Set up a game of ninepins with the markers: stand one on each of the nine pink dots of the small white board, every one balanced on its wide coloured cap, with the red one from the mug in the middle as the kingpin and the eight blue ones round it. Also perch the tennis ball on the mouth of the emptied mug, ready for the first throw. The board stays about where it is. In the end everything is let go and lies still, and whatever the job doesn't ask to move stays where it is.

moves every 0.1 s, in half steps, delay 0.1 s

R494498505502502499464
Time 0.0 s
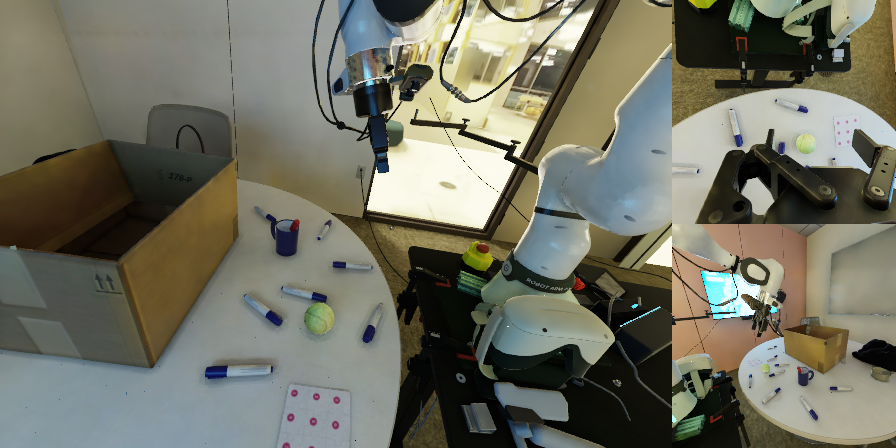C532 R534554383530590470484474405088e623457371

R488498510503504497464
R470506523507508496467
R453516538512514495478
R432536556516518494488
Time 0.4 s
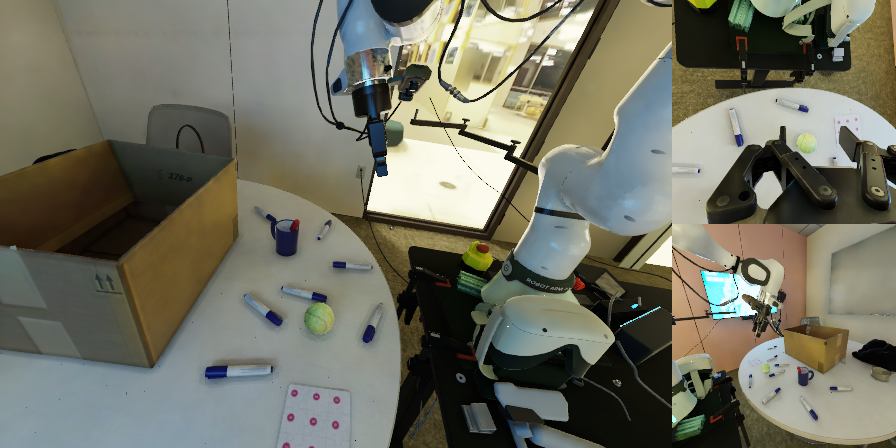C532 R532555384530590470483474405059e621457372

R414552572518520493500
R403566581518518493500
R399574585516518491500
R397578586516516491500
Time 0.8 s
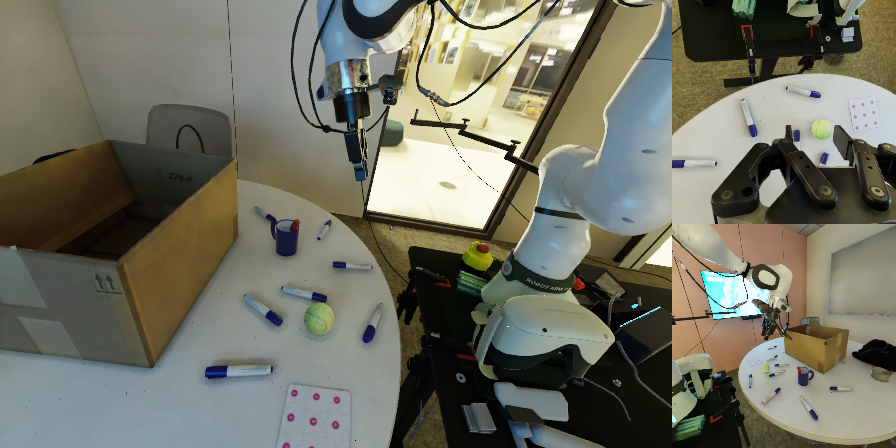C532 R523561392530592473474481405052e610459374

R396578585518516493500
R396576585518516493500
R397576583518516493500
R399576582516516494500
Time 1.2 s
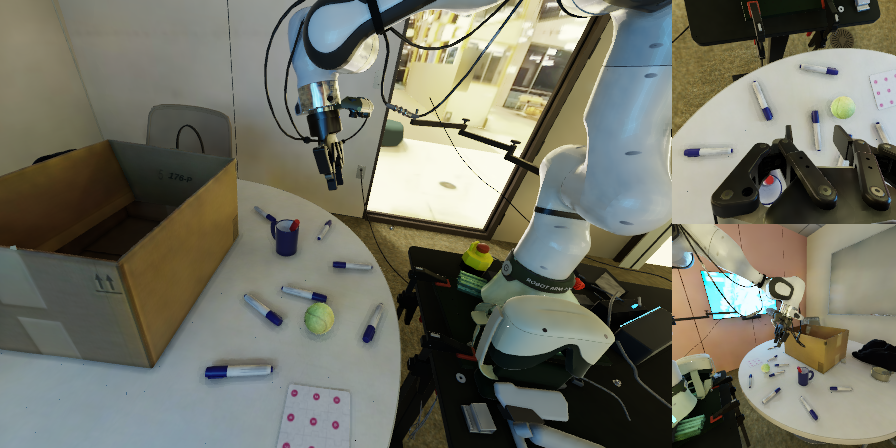C532 R511572400531592476468486406052e595465377

R400578583517516496500
R403576581517516496500
R408576577517516496500
R417568569515514495500
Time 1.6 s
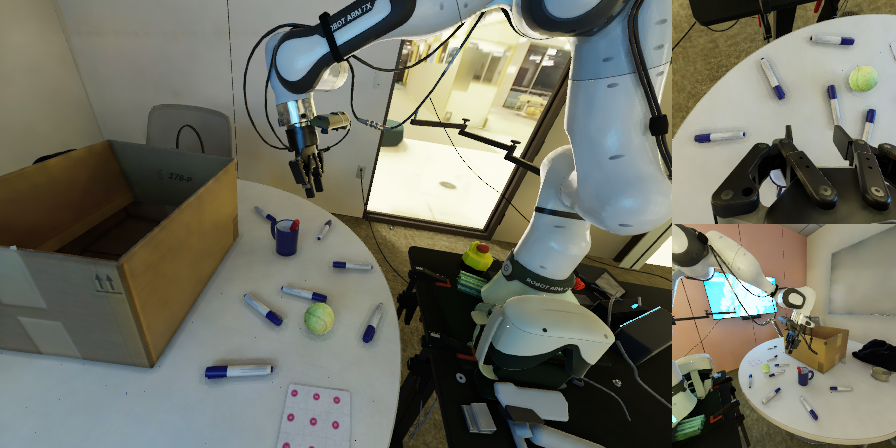C532 R498585411532593480460494408052e578476381

R424562563511510498500
R437552552510508499500
R447544543507506499500
R458534534506504500500
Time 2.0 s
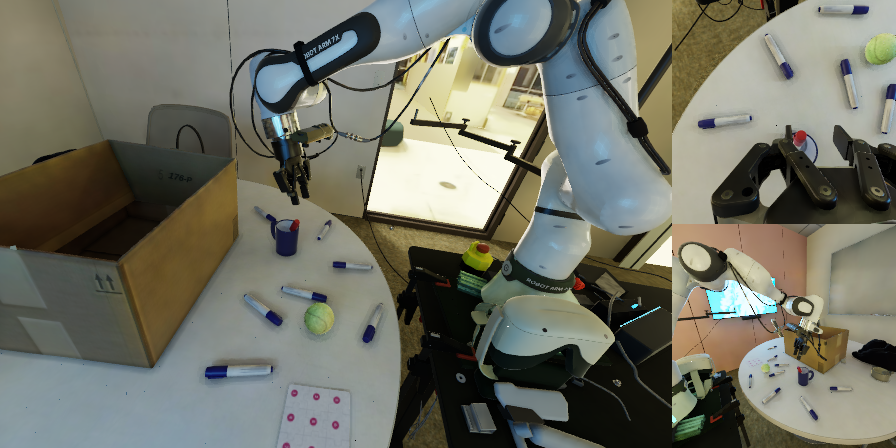C532 R489594418532593483457498410052e569486384

R465528527
R476518521
R482512516
R486506512
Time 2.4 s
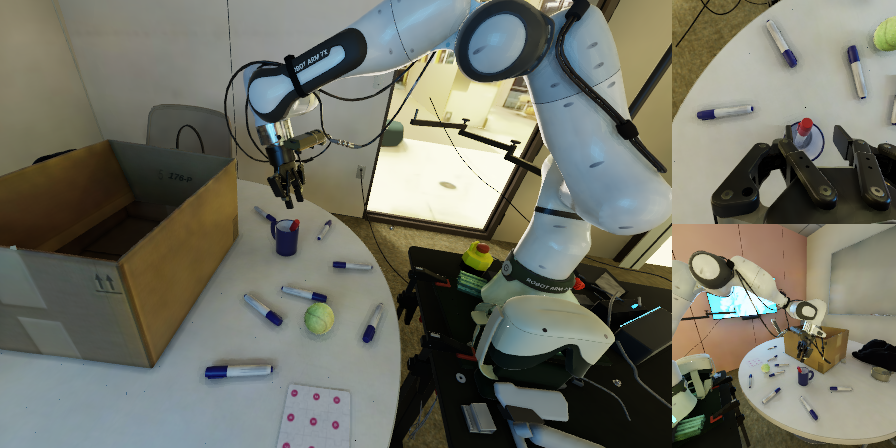C532 R485599421533593484457499410052e565491385

R489502509
R491498508
R492498509
R494498508
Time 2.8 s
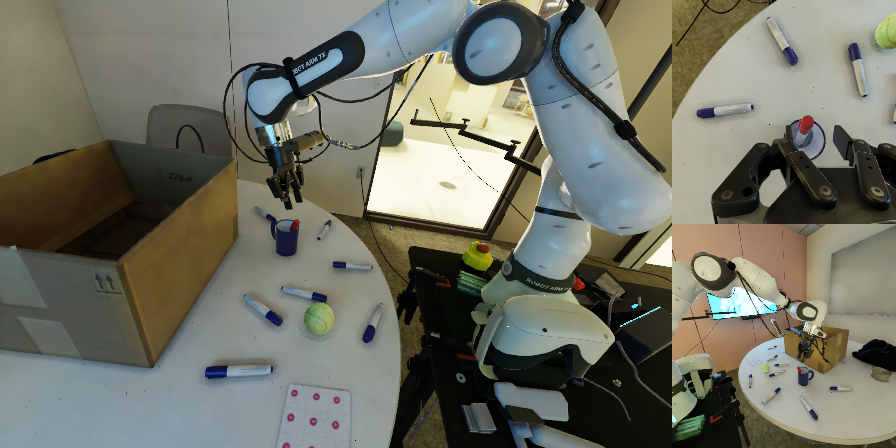C532 R485600422532593484457500410052e564492386

R494498508
R495500507
R495500504
hold
hold
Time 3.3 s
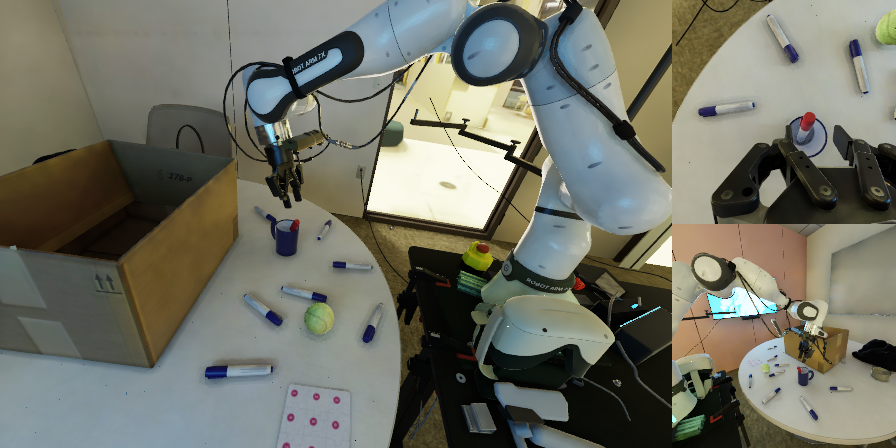C532 R484600423532593484456500410052e564492386

hold
hold
hold
R503498497
R503498497
R503498497
R503498497
R503498497
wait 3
R502510496
R503522495
R508546491
R511570485500498500500
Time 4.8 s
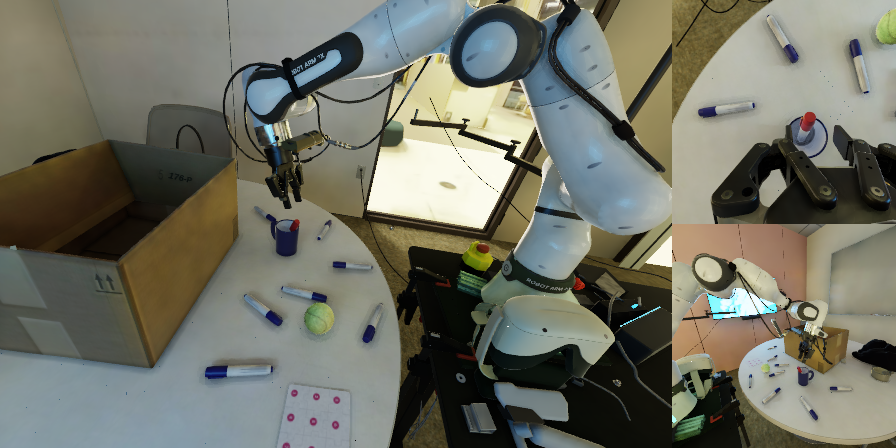C532 R484600423533593484456500410052e564493386

R511582485
R508586485
R506568489501498504500
R502548493500498506500
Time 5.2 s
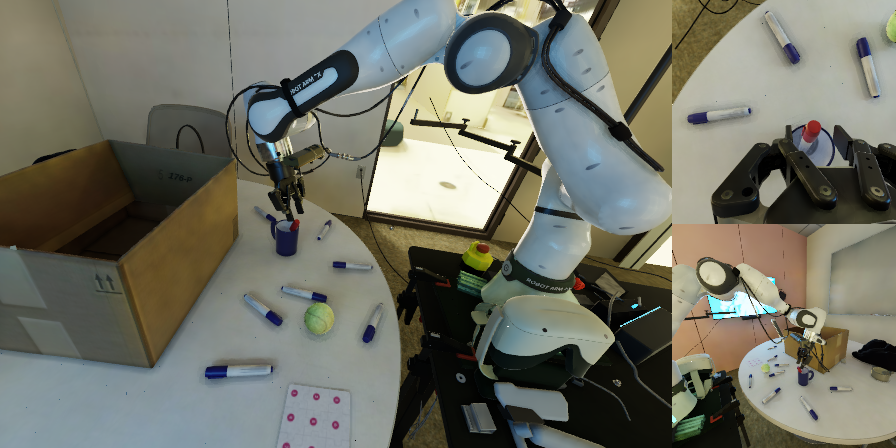C532 R487610421535592484456501410052e562495386

R499530496501498507500
R495520497501498507500
R495514497501498507500
R495512497500498506500
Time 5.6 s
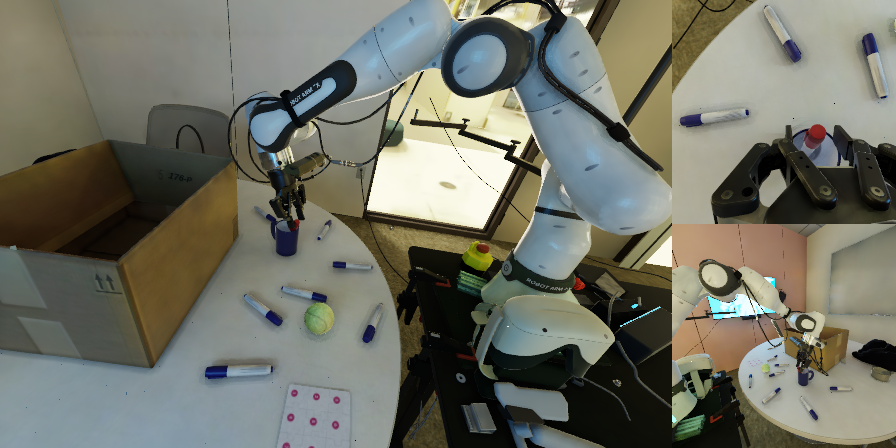C532 R488614421535592484456501410052e561496386

R495510497500498506500
R495510497500498506500
R495510497500498506500
R495510497500498506500
R497508497500498506500
R500506497
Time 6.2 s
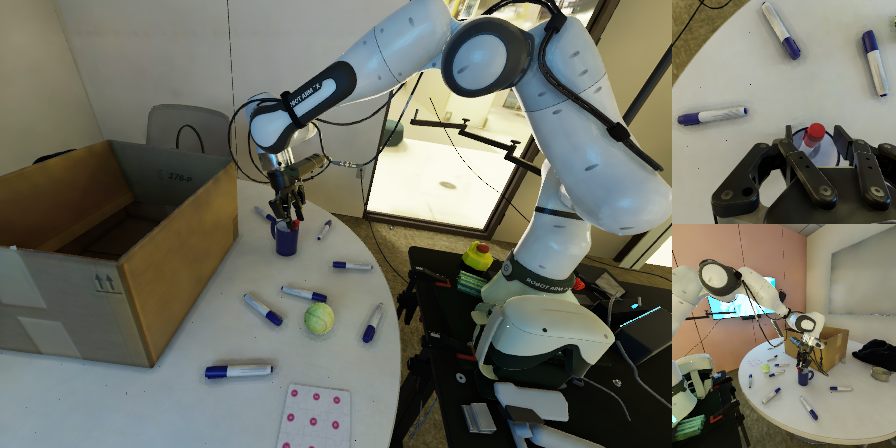C532 R487615420533593484456501410052e561496386

hold
R502496499
R502494499
R502492499
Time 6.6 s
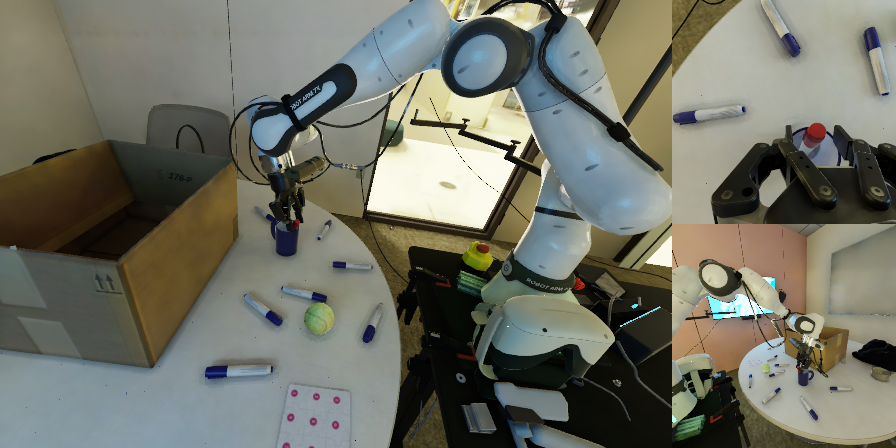C532 R487617420532593484456500410052e561496386

R502492499
R502494499
hold
hold
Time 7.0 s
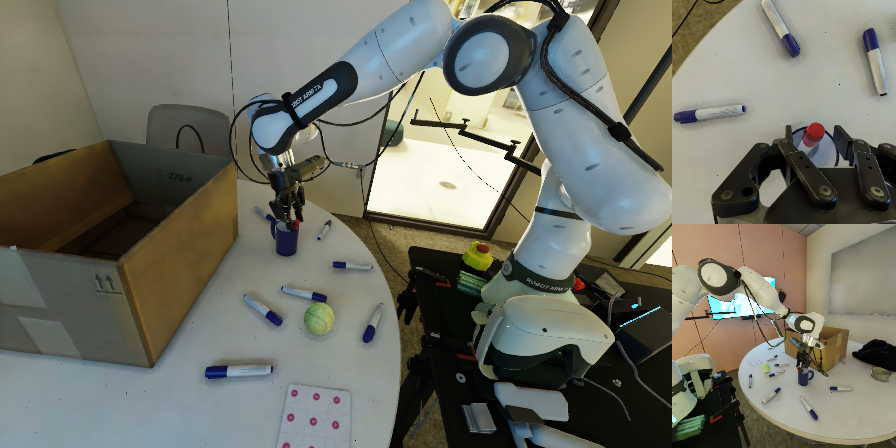C532 R487616420532594484457500410052e562496386

hold
hold
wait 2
R500500500500500500460
R500500500500500500460
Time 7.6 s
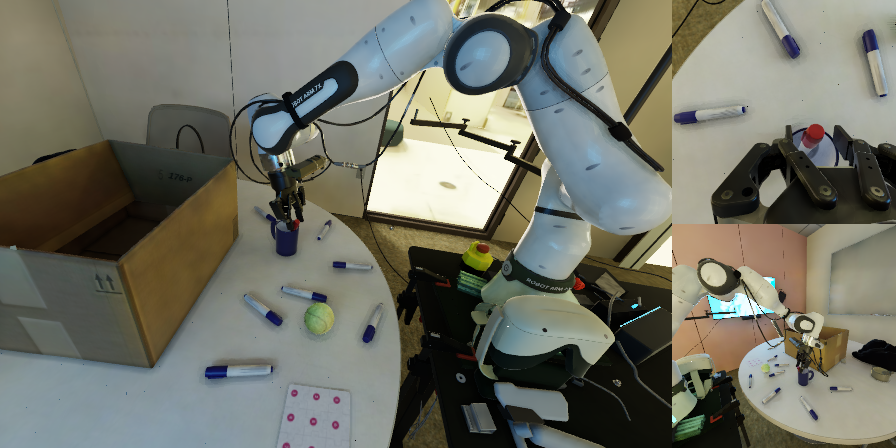C532 R487616420532593484457500410051e562495386

R500500500500500500460
R500500500500500500461
R500500500500500500472
R500500500500500500478
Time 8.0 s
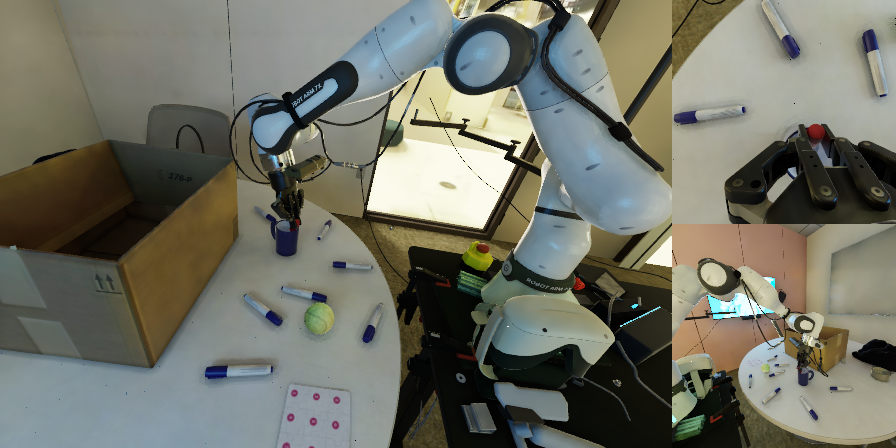C532 R487616420532593484457500410022e562495386

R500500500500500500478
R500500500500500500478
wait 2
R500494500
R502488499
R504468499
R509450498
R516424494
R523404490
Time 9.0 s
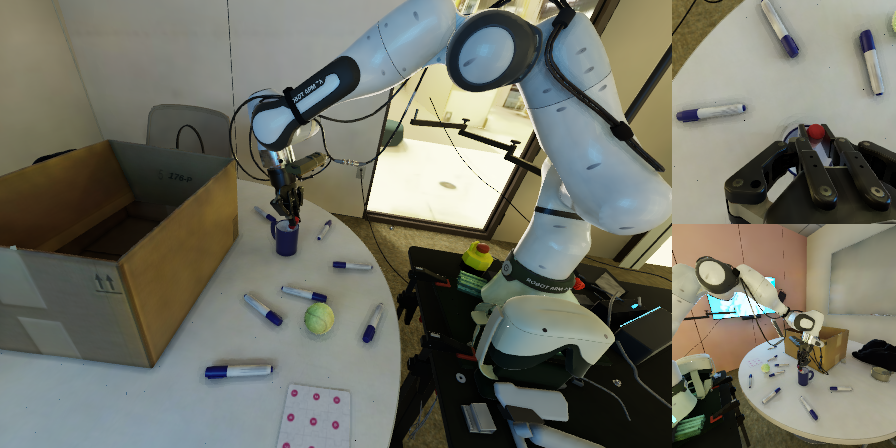C532 R486612420531594484457499410020e563493385

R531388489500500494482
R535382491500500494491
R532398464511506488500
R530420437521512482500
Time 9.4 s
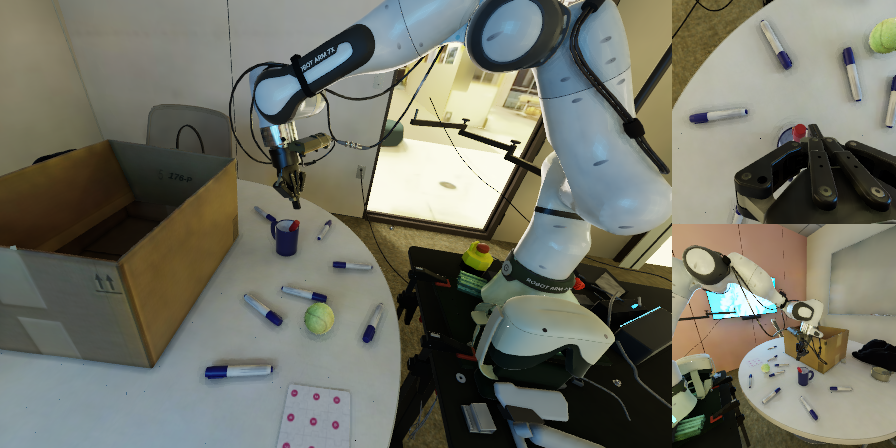C532 R487597418530594483457497410000e568486384

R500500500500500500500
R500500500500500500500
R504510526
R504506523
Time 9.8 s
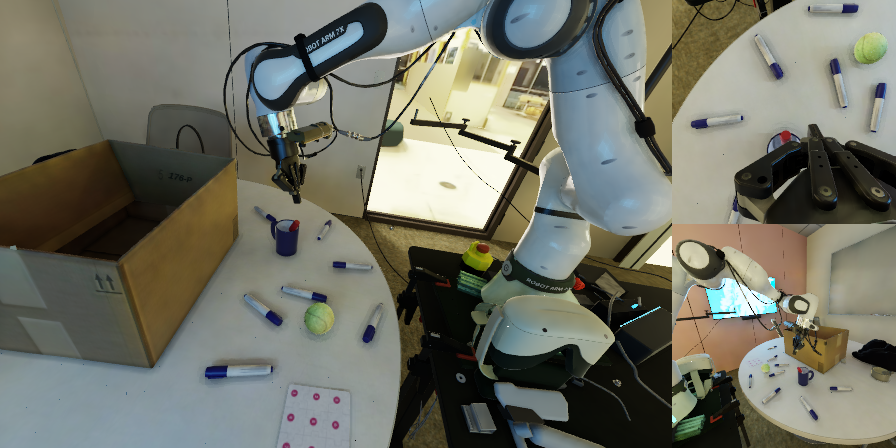C532 R488591412531594484456499410000e571482381

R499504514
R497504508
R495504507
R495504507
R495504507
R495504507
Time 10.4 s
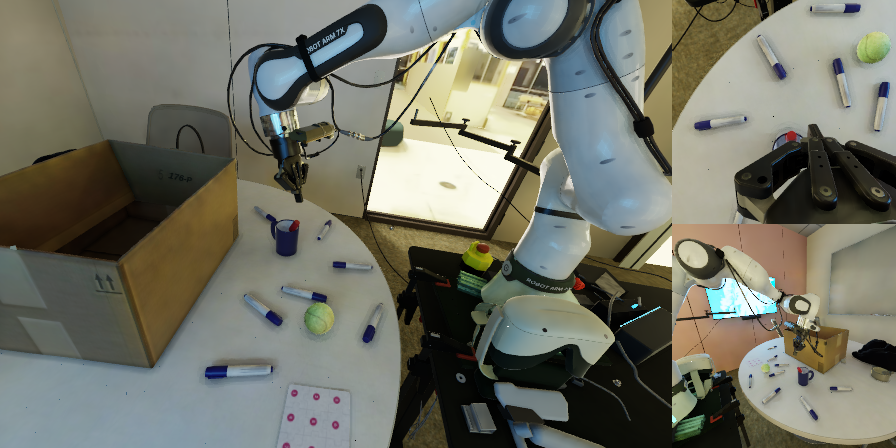C532 R489592414531594483455499411000e571483382

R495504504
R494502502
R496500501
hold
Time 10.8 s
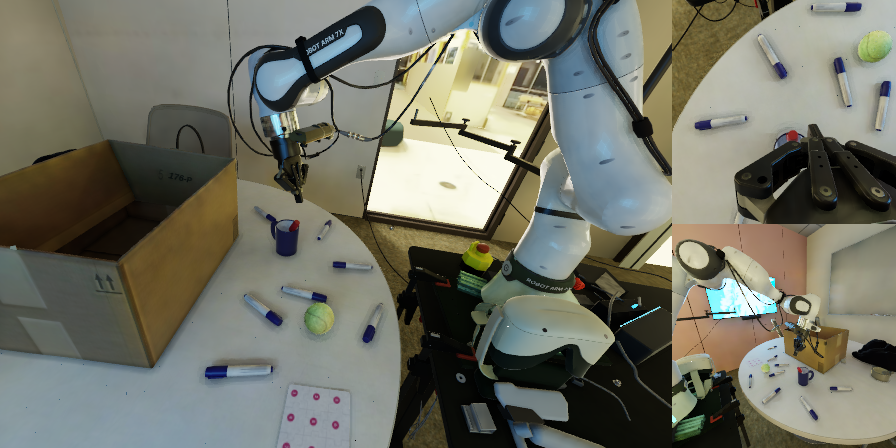C532 R488592415531594483455499411000e570483382

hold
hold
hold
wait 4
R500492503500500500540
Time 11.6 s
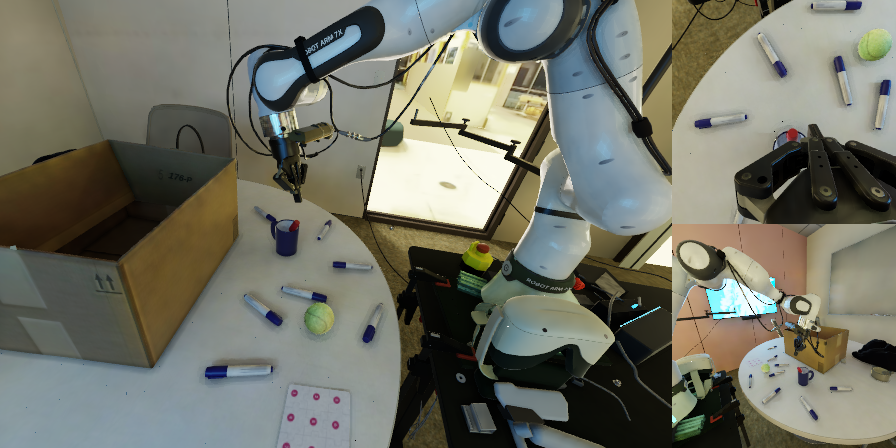C532 R488592415530594484455499411000e570483382

R497486505500500500540
R489498518500500497540
R484514527499498496539
R480552535499498493529
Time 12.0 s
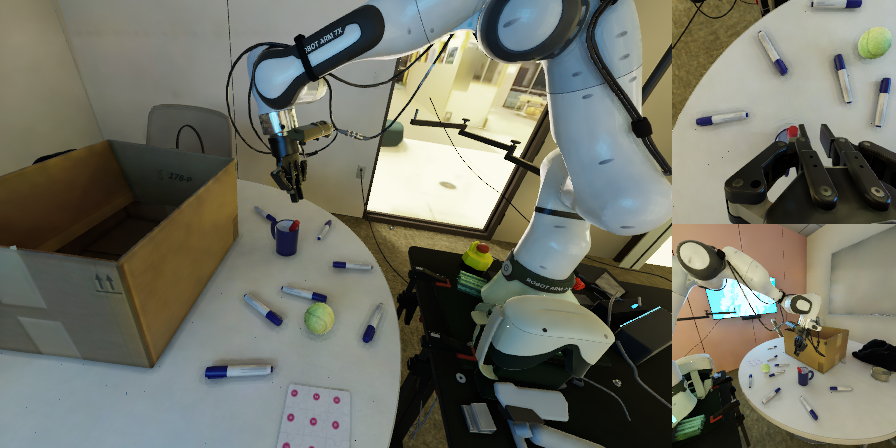C532 R487591416530594484455499411027e569484382

R478586542499498493519
R489600530499498493510
R497602515
R500584503
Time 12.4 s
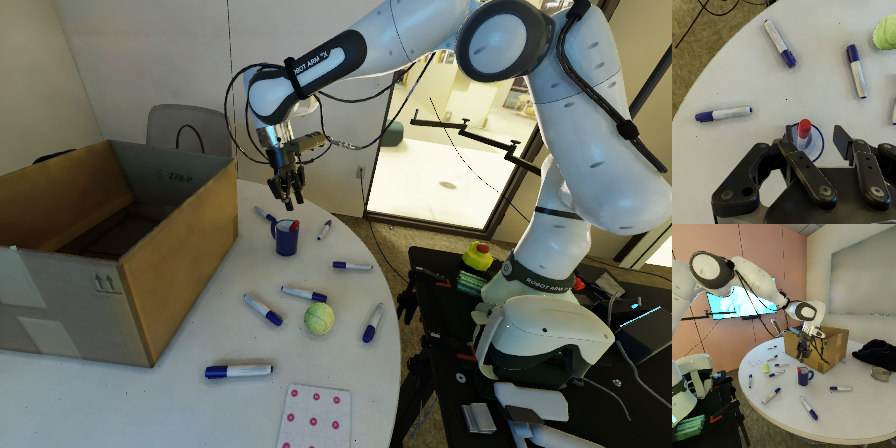C532 R486600420533593484456500410052e565490385

R499564496
R498542494
R499530493
R499520493
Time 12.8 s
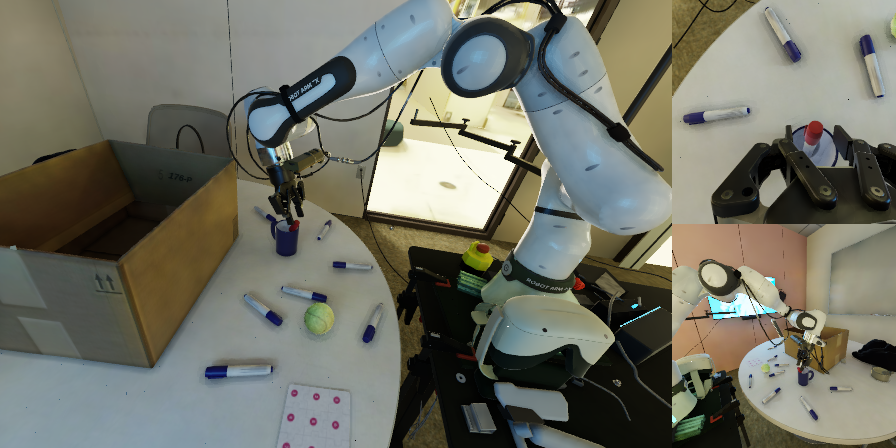C532 R487612421535592484456501410052e561496386

R501514492
R501512492
R502512490
R502512490
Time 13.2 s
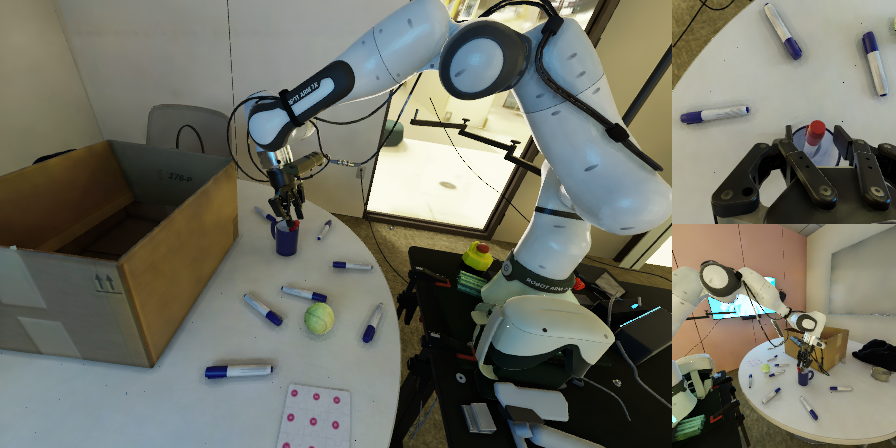C532 R487614421534593484456501410052e561497386

R502512490
R502510490
R501508489
R499506490
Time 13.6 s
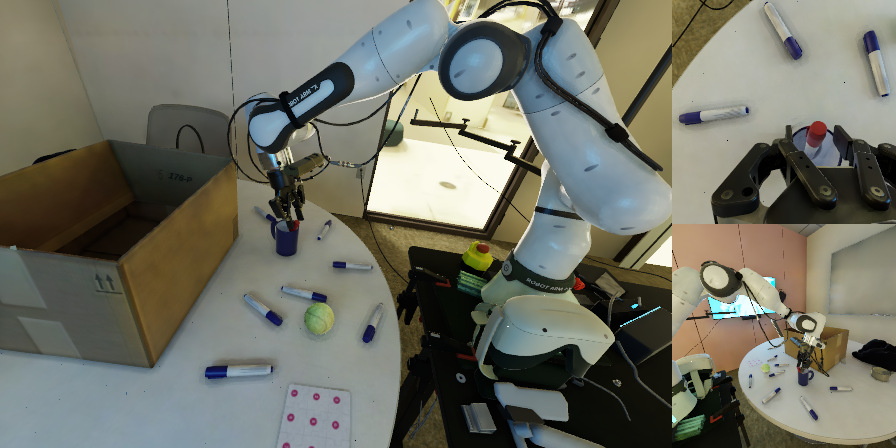C532 R487615421534593484456501410052e561497386

R499506490
R501506492
R502504493
R503500495
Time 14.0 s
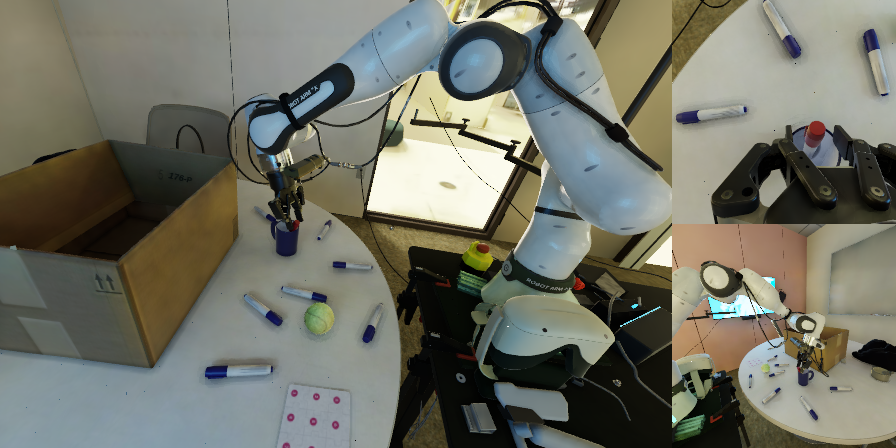C532 R487616421534593484456500410052e561497386

R503496497
R503494497
R502492499
R502492499
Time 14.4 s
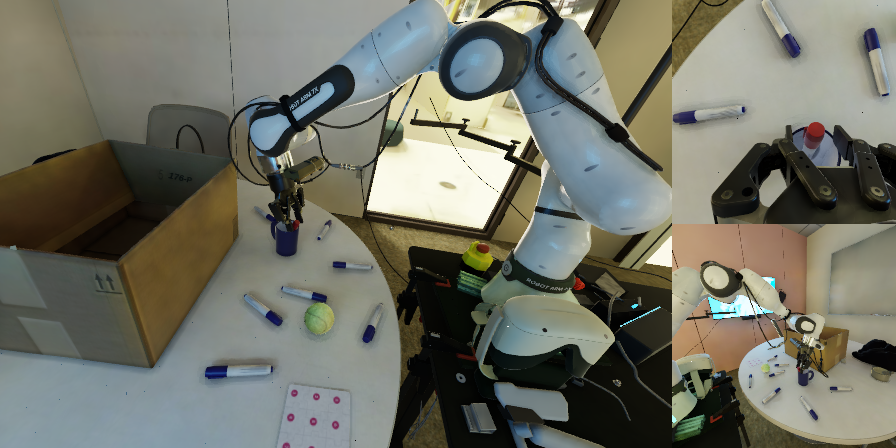C532 R487617420533593484457500410052e561497386

R502494499
R503496500
hold
hold
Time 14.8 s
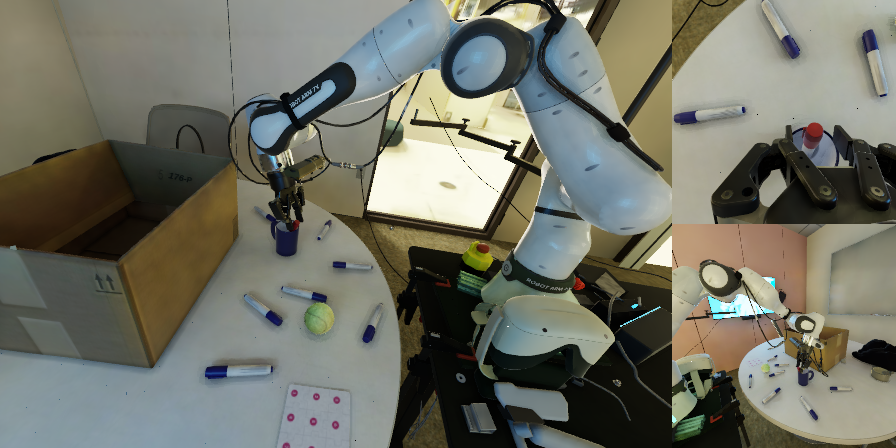C532 R487616420533593484456500410052e561497386

hold
hold
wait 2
R498500501500500500460
R498500501500500500460
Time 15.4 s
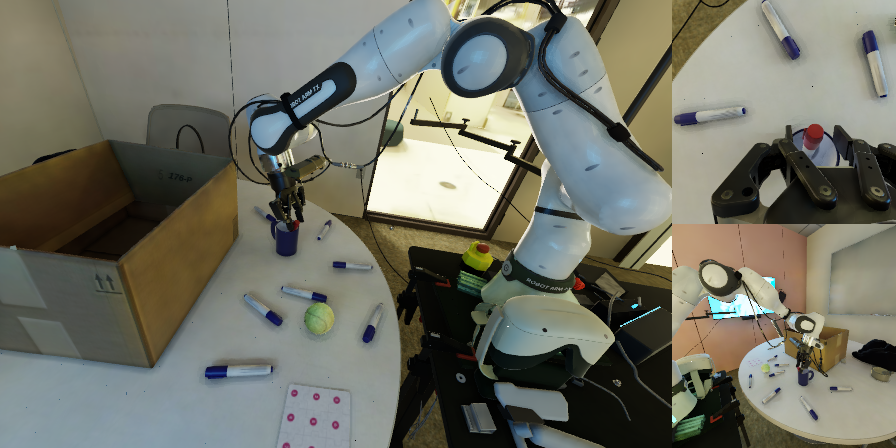C532 R487616420533593484456500410050e561496386

R500500500500500500460
R500500500500500500462
R498500501500500500472
R498500501500500500478
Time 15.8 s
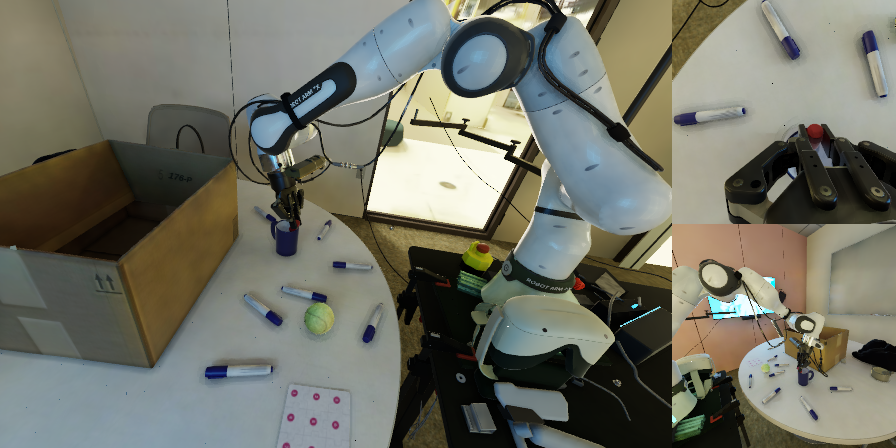C532 R487616420533593484456500410022e561496386

R498500501500500500478
R500500500500500500478
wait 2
R500494500
R502488499
R503468497
R507450496
R515424493
R523402490
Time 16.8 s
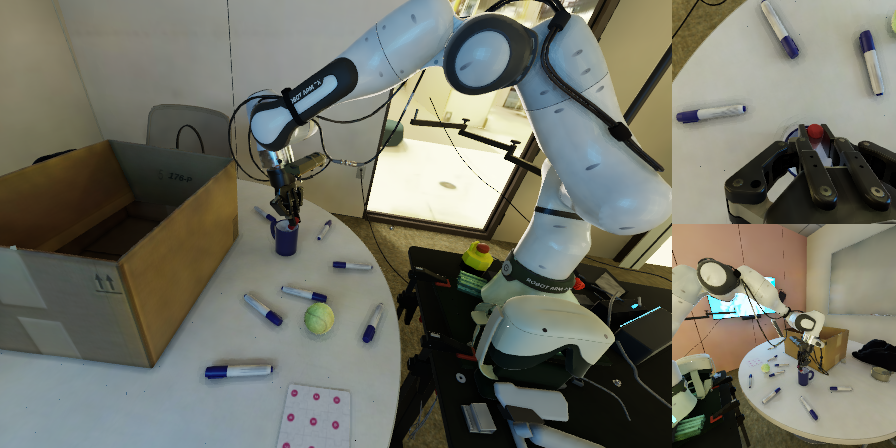C532 R486613420532593484456499410022e562494386

R531386489
R536378490
R536398459503500495490
R535420427503500495490
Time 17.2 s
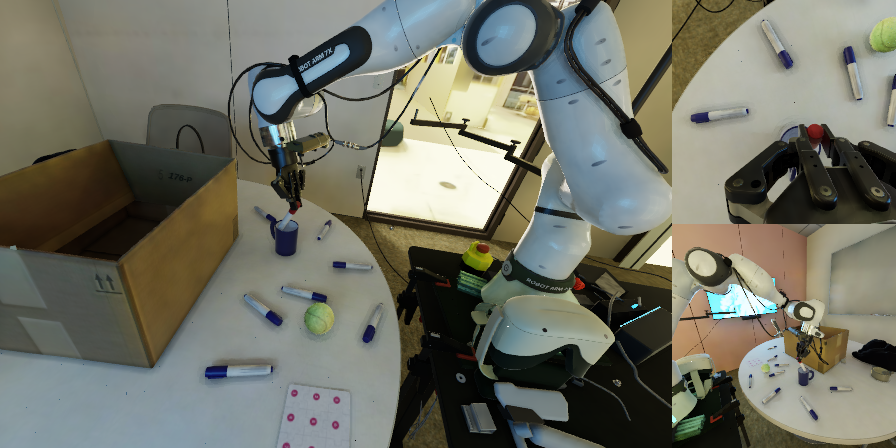C532 R487597419530594482456497410022e567487384

R528468373511504488490
R521508331518508482490
R515536310533514480490
R510552306543518479490
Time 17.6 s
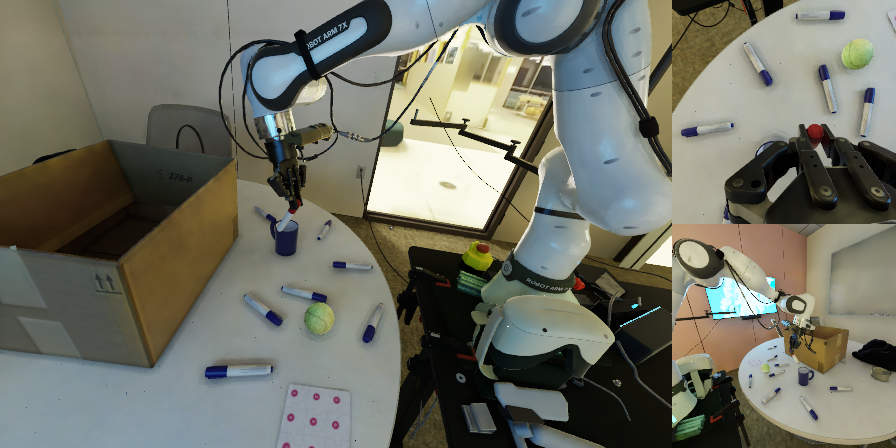C532 R488591401533593484454501411022e571481377

R501558314552520487490
R494560325557522493490
R488564333559520502490
R485568336559520507490
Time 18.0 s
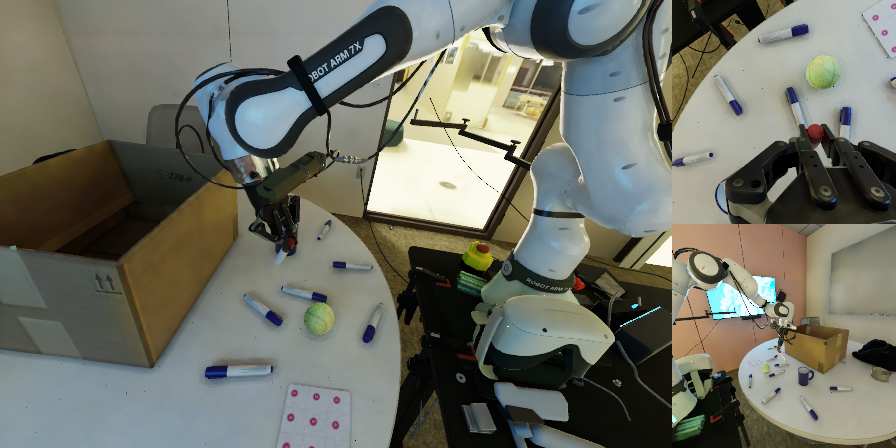C532 R489597372539592499448521417022e570482364

R481572337560518514490
R474572338560518520490
R467572336559518528490
R461572335558518534490
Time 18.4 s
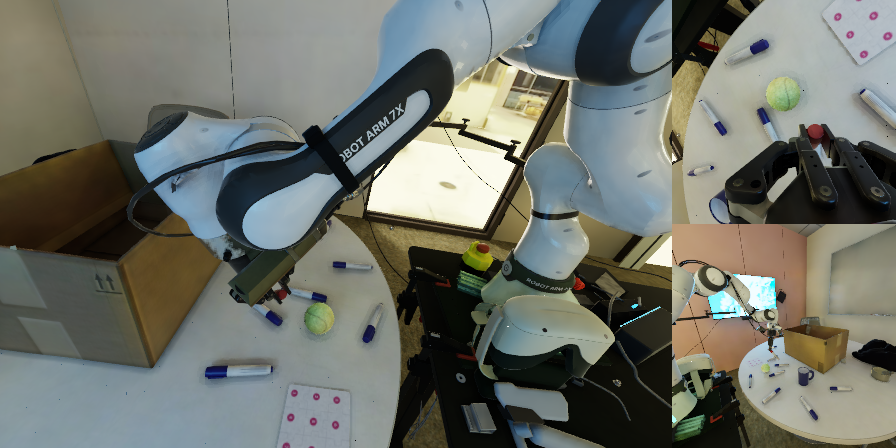C532 R489608340534591523438540433022e568488346

R458574335556516544490
R453576335557516551490
R450578335553516565490
R448580333551514575490
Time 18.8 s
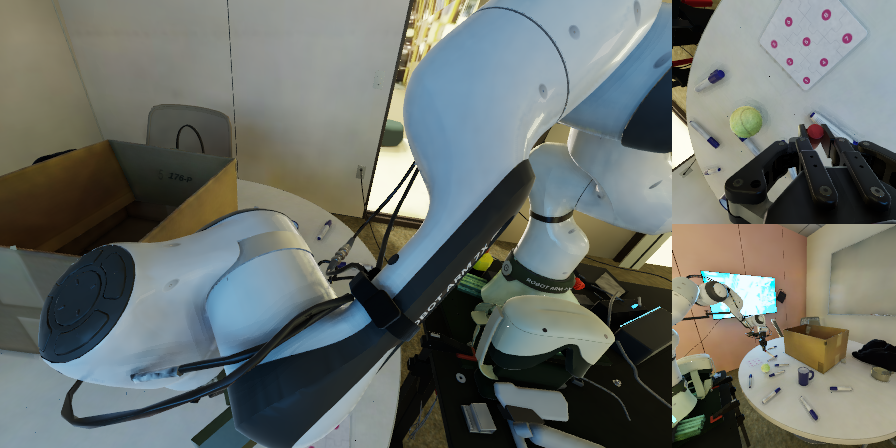C532 R488616316522589541427542447022e568498330

R450574350543512584490
R450570366536510591490
R455562404526506576490
R458554439518502561490
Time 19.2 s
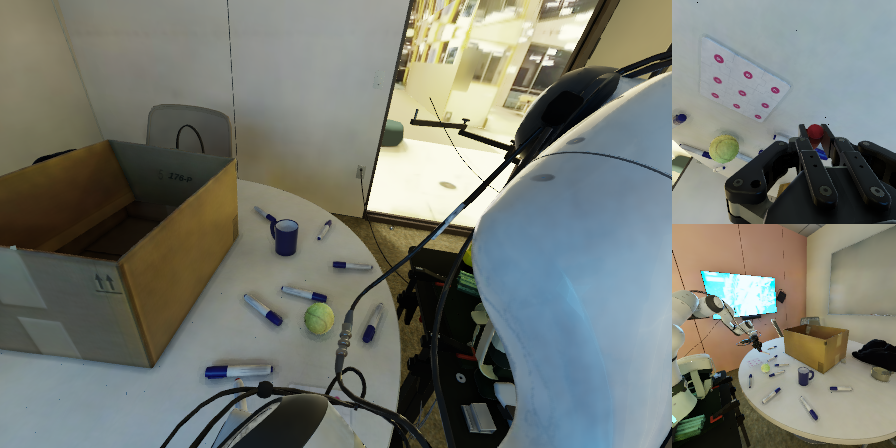C532 R485629289490580559410518461022e575515310

R460540471511500538490
R459526493507500523490
R463510500505498515490
R469500501505498512490
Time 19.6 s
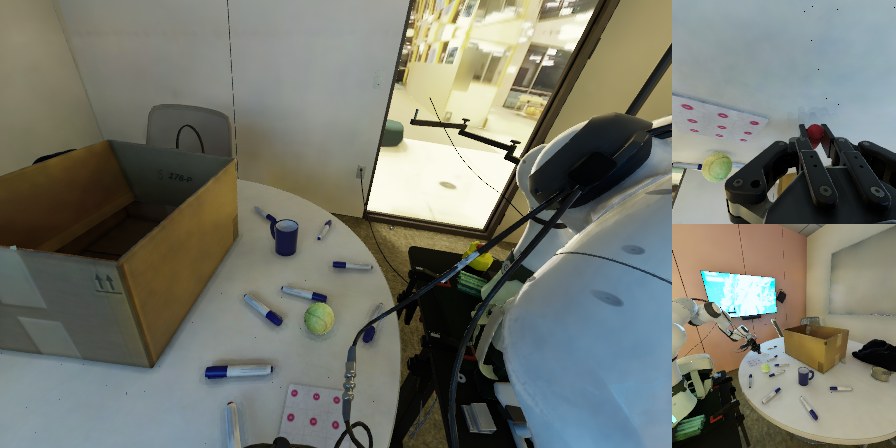C532 R484636283478575562407503463022e579524304

R476496497505498509490
R480498496505498506490
R483500496505496506490
R486502499505498506490
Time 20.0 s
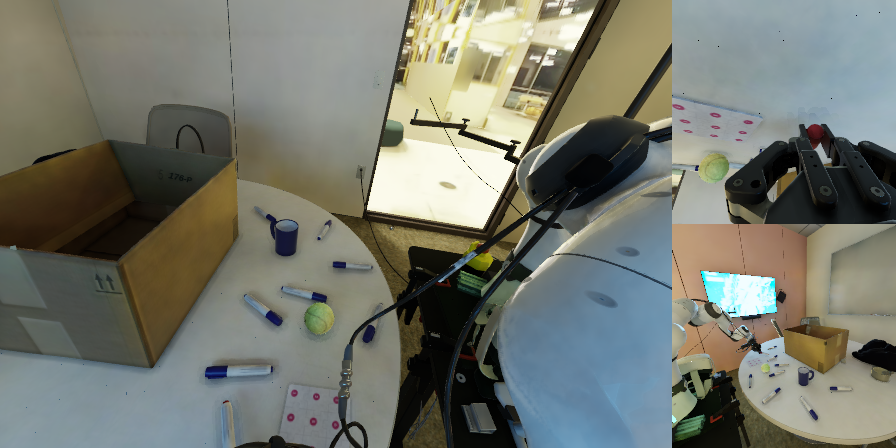C532 R482636283477575562407502463022e579525304

R489506499507498505490
R492508499505498503490
R497510500
R500510500
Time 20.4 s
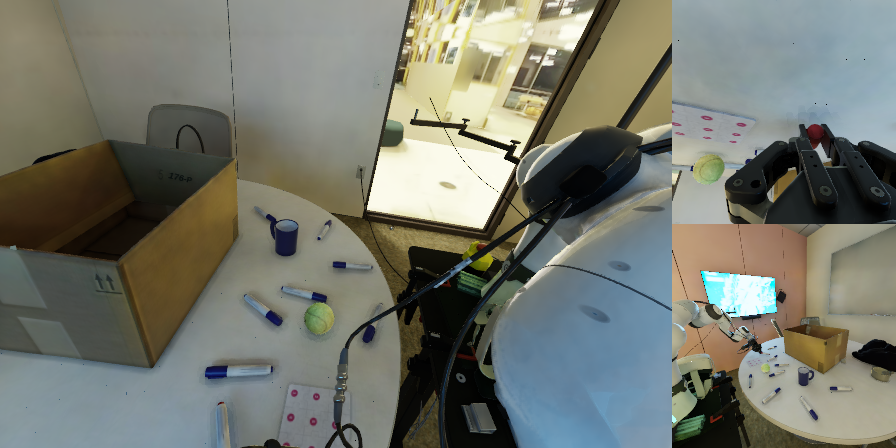C532 R480637283475574563407500462022e578528304

R500510500
R500510500
R501508502
R501506502
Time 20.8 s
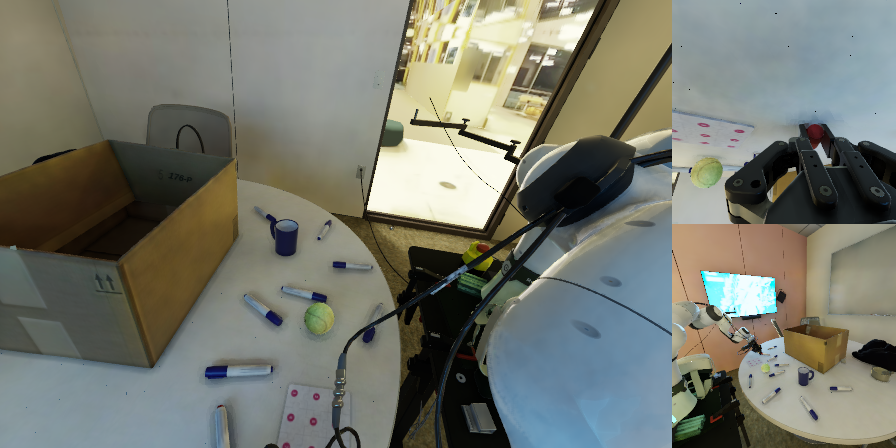C532 R480639283474573563408500462022e578530304

hold
R504502502
R504502502
R504502502
R504502502
R504502502
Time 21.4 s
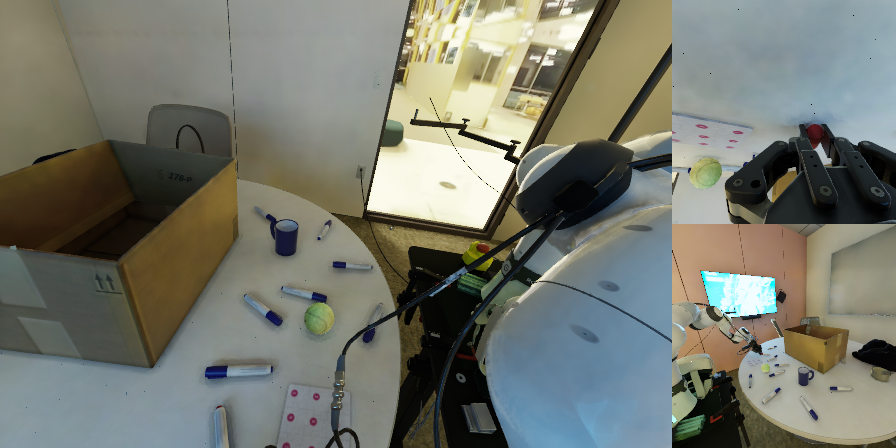C532 R480640283474573563408500462022e578531304

R504502502
R504502502
R504502502
R504502502
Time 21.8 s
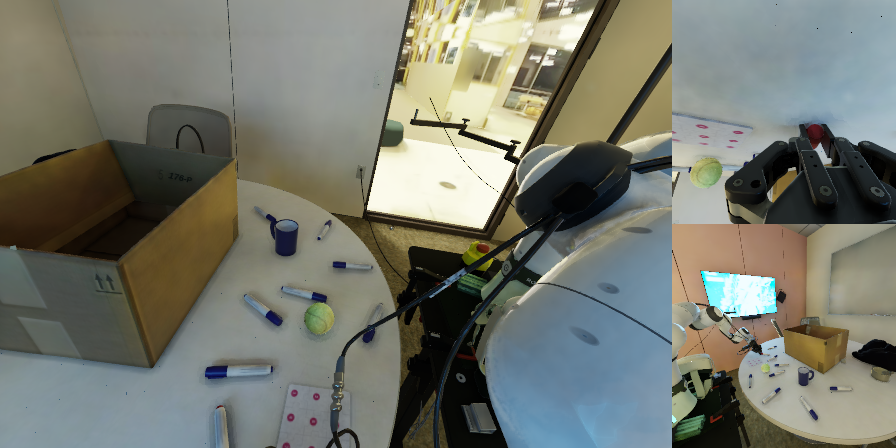C532 R480640283474573564408500462022e578531304

R504502502
R504502502
R500502500500502500522
R497502500502502499522
R497502500502500499522
R495502497500500500515
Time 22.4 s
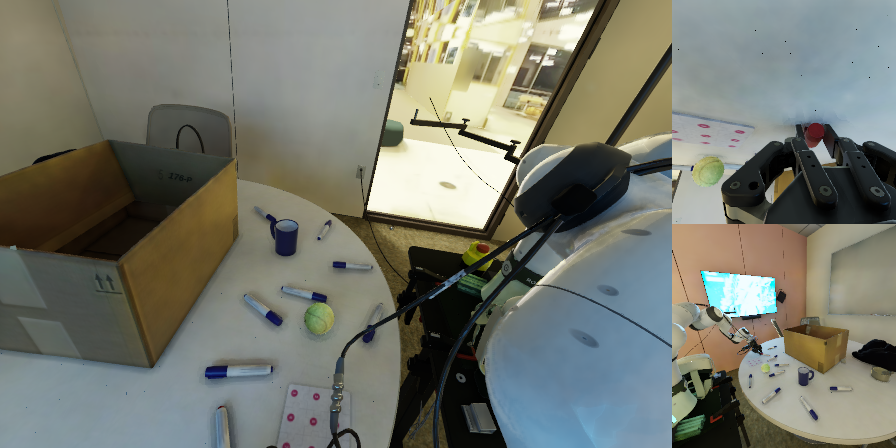C532 R480640283475572565407501463034e578531304

R495494491497500500505
R495486488
R498468483494500500500
R500452479492500497500
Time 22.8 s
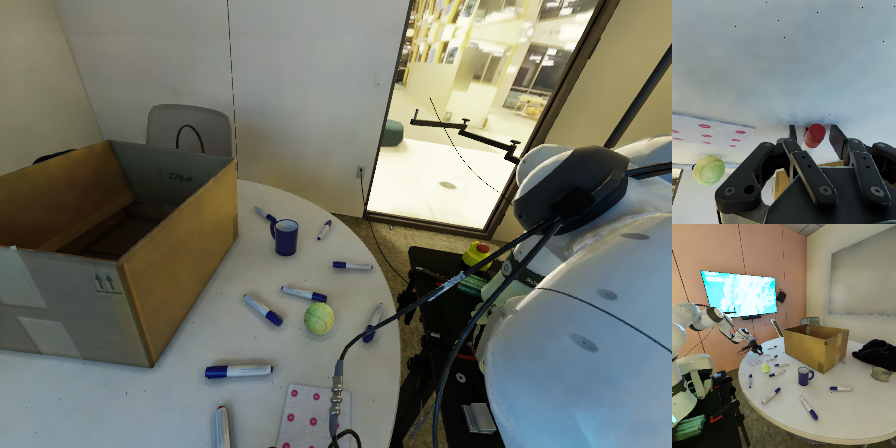C532 R480640283475571565407501463044e578532304

R498446486479498491500
R497444497466498485500
R493448517451498477508
R490452535439496469508
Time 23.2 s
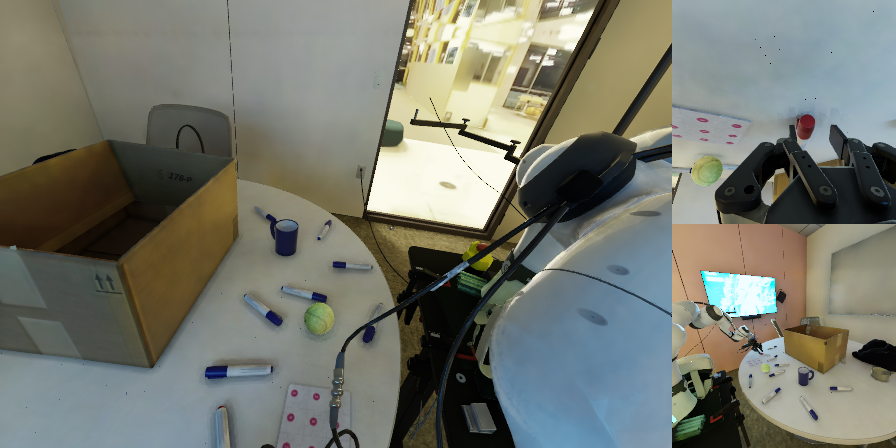C532 R479636281475574562407499463044e578529304

R489454552432494464506
R490456559427492465500
R493458559429492469500
R496462551431492472500
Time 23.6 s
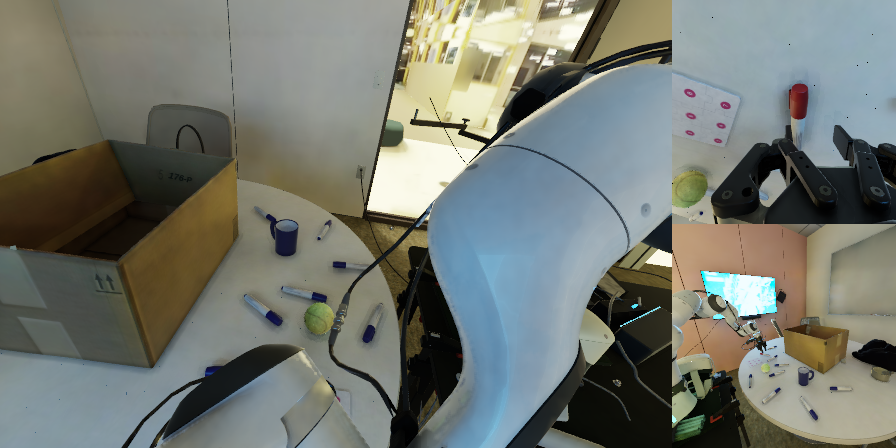C532 R472633290488593535407502464052e570513317

R500466543434490475500
R499470533436490478500
R497476524439490481500
R494480518440490483500
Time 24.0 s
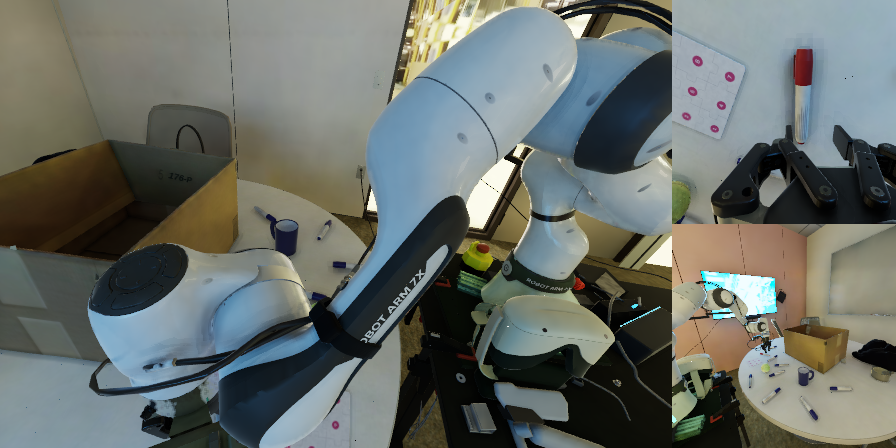C532 R470632299503600505407504463052e562505334

R495494507448492489500
R497508497457492493500
R500520487472494498500
R502528477483494502500
